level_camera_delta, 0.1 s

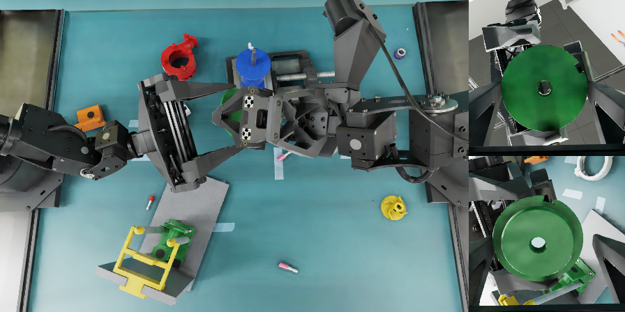R 4 378 136, -72 63 28, 68 71 18, 77. L -6 377 139, 95 -25 20, -28 -33 90, 67. Camera 673, -2 97 23, 100 2 0

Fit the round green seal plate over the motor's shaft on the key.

R497497503500500501501 L500500500500500500489
